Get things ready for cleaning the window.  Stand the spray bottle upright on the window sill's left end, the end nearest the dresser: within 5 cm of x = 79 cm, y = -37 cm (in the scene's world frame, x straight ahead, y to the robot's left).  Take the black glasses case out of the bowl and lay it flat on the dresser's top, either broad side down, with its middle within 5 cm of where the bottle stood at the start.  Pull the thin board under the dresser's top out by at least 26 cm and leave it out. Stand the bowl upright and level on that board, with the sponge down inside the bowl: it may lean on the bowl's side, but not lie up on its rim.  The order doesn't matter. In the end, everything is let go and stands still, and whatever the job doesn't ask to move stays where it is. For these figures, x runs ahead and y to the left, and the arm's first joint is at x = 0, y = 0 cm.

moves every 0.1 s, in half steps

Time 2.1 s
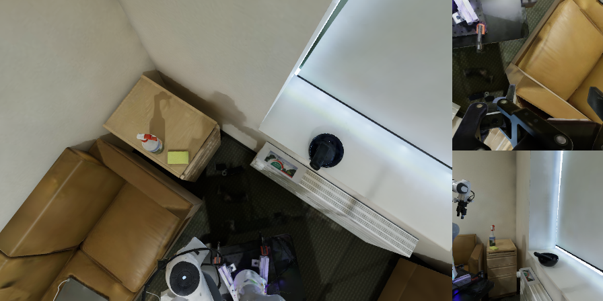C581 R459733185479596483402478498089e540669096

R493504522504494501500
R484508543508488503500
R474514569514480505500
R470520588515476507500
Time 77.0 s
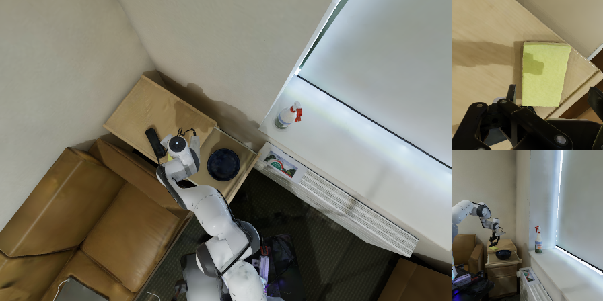C581 R437826292486599498504499400088e503710201

R479600511
R478584518
R480564522
R482548524
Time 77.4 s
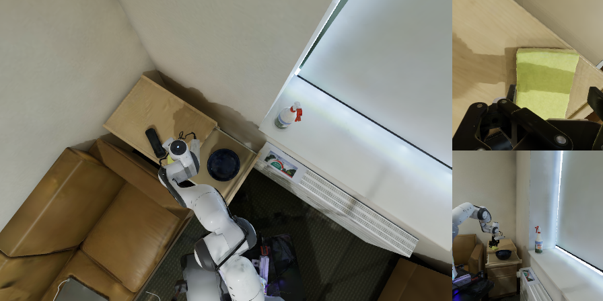C581 R436839291485599498503498400088e501718203

R484532523
R487522523
R488516521
R490514520
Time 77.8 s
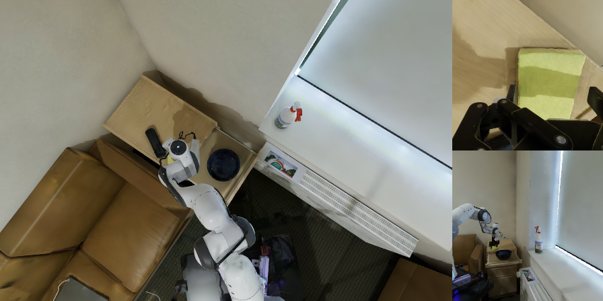C581 R435841291485599498503499400088e500720203

R491514518503502500460
R491514518503502500460
R492514517503502500460
R495510514503500500460
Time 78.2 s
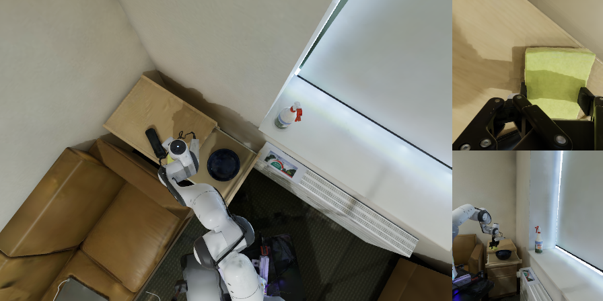C581 R434842293485599499502499400063e500722204

R498506509501500498460
R501504506501500498460
R503502502500500497460
R504502498498498499460
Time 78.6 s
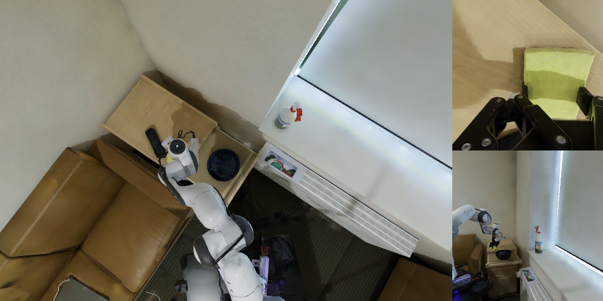C581 R433843294485599500502500400061e500723204

R508484496
R511466496
R515436494
R520408490
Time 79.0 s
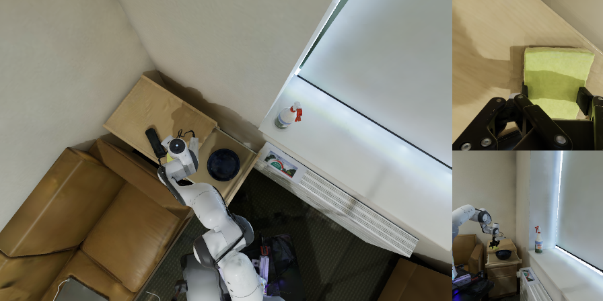C581 R434840295485599501502501400061e500722204

R521398486
R522400479
R519428472
R516454467
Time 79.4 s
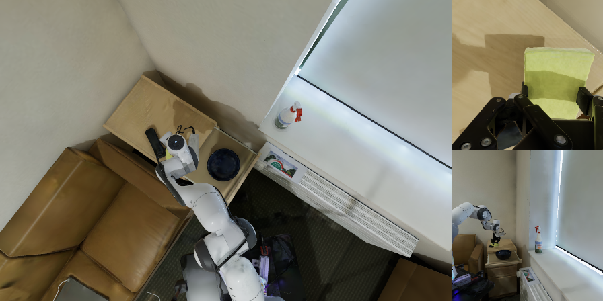C581 R435830297485599502502502400061e501717202

R511474466
R510484467
R509484469
R508482473
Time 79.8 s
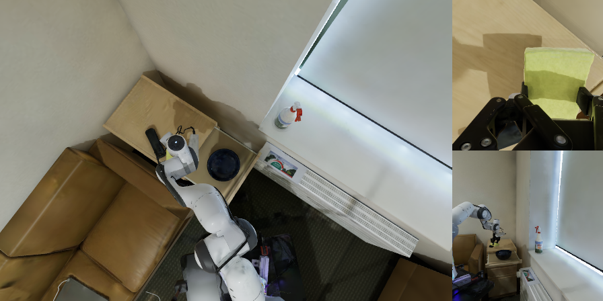C581 R436829296486599501502501400061e502715202

R507482475
R508488476
R506498479
R504506485
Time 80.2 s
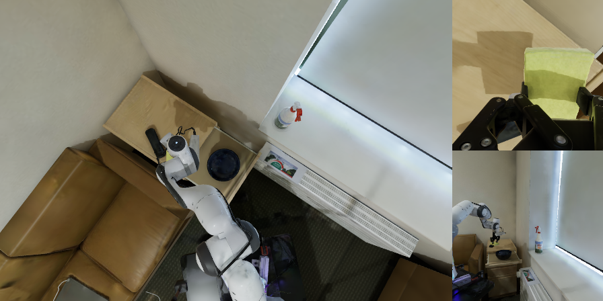C581 R437826294485599500502500400061e503711201

R501510493
R498508499
R496504502
R495502506
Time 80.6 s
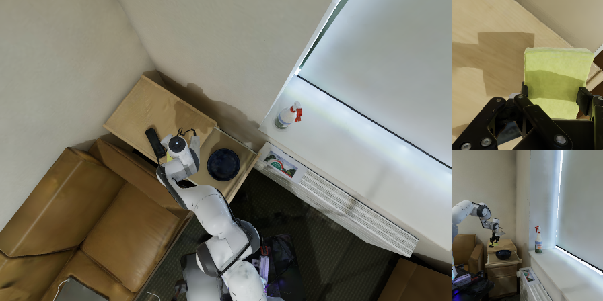C581 R437827292486599499502499400061e503711201

R495502506
R495502506
R497502508
R497502508
R497502508
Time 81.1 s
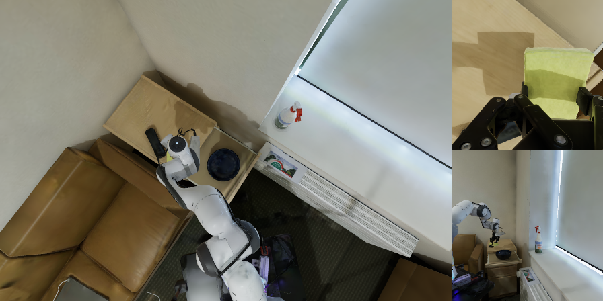C581 R437827292485599498502499400061e503711201

R497502508
R498502506
R498504506
R498504503
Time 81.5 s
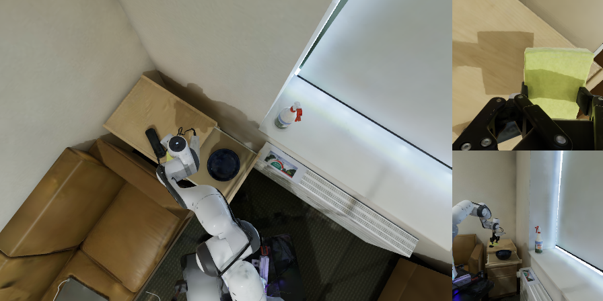C581 R437826293485599499502499400061e503711201

R498504503
R499504502
hold
hold
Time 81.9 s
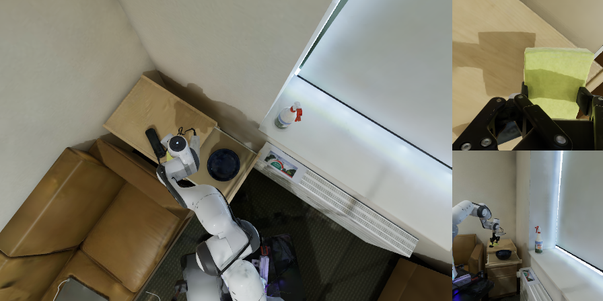C581 R437827293485599499502499400061e504712201

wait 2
R521498496
R545498492
R574498486
R597498479
R610492472
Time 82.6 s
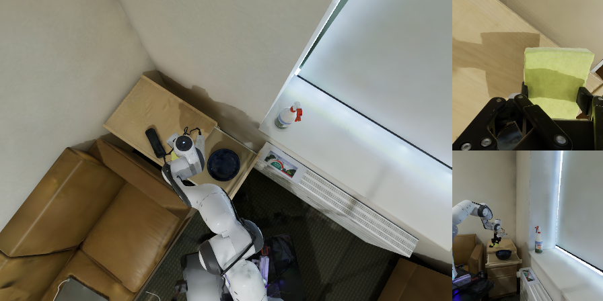C581 R445829294485599499502500400061e507710202

R614486464
R612482457
R605480453
R604482451
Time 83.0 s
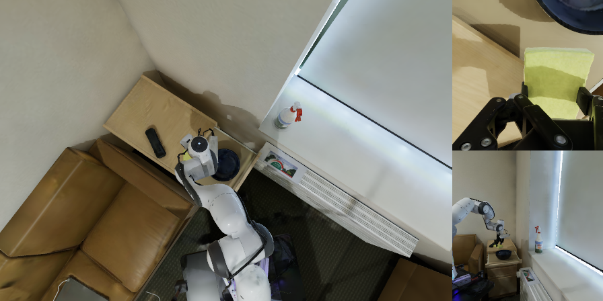C581 R461829293485599499502500400061e514704201

R602482450
R599482450
R599482450
R598482452
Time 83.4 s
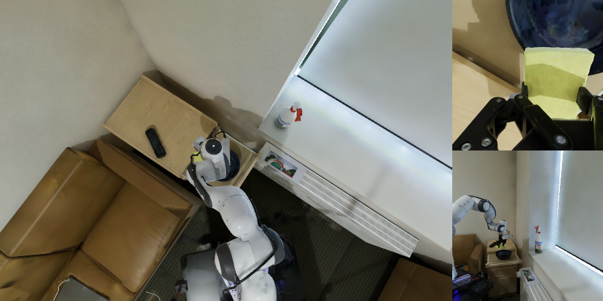C581 R475829291485599499502499400061e521699199

R598484452
R597492454
R595500452
R588504455
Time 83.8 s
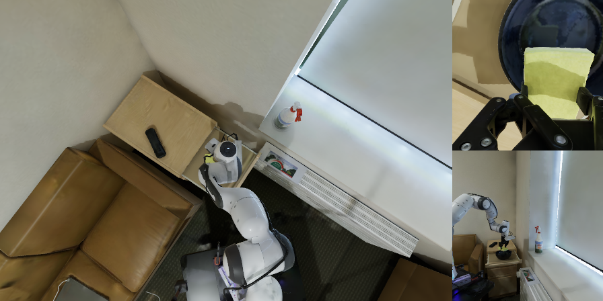C581 R488829289485599499502499400061e526696197

R565526459
R540542465
R519550469
R507552475
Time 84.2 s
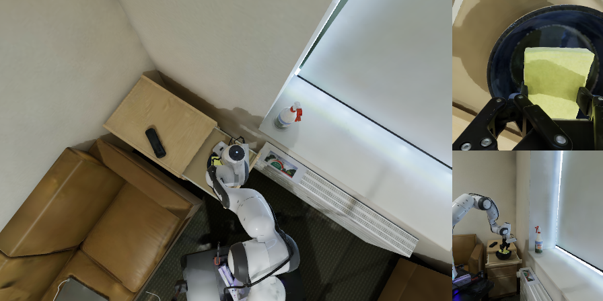C581 R497835285485599499502499400061e530696198

R505542481
R504536485
R506530489
R505524491
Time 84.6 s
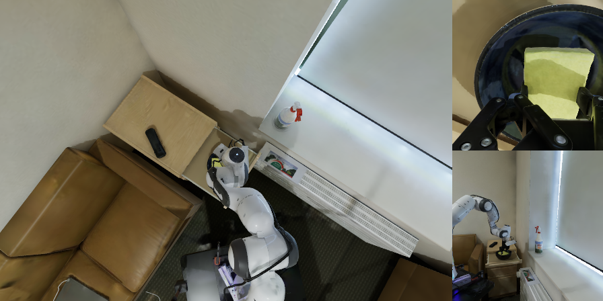C581 R497841284485599498502499400061e530699200

R505522494
R504518495
R504518495
R504518498
